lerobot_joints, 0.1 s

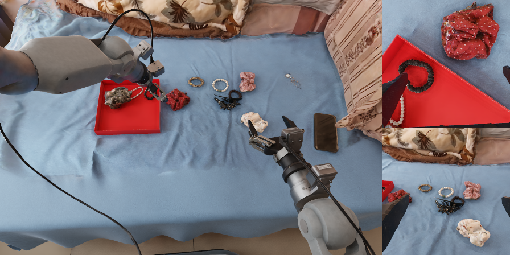R joints -102 77 35 126 13 -11 -4, 417 -222 254, 95 12 -29, 12 -99 0, 100. L joints -17 -68 90 -55 -81 29 19, 639 92 75, 23 -29 -93, -78 -62 0, 100. Camera 104 29 820, 46 -6 -89, -5 -100 4
{"right_j1.pos": -102.3, "right_j2.pos": 77.1, "right_j3.pos": 35.3, "right_j4.pos": 126.5, "right_j5.pos": 12.6, "right_j6.pos": -10.7, "right_j7.pos": -4.2, "right_grip.pos": 100, "left_j1.pos": -17.2, "left_j2.pos": -68.1, "left_j3.pos": 90.3, "left_j4.pos": -54.9, "left_j5.pos": -81.5, "left_j6.pos": 28.7, "left_j7.pos": 18.8, "left_grip.pos": 100}

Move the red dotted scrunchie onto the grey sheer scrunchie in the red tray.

{"right_j1.pos": -102.3, "right_j2.pos": 77.1, "right_j3.pos": 35.3, "right_j4.pos": 126.5, "right_j5.pos": 12.6, "right_j6.pos": -10.7, "right_j7.pos": -4.2, "right_grip.pos": 100, "left_j1.pos": -16.6, "left_j2.pos": -70.0, "left_j3.pos": 89.7, "left_j4.pos": -54.2, "left_j5.pos": -82.2, "left_j6.pos": 29.5, "left_j7.pos": 17.2, "left_grip.pos": 100}
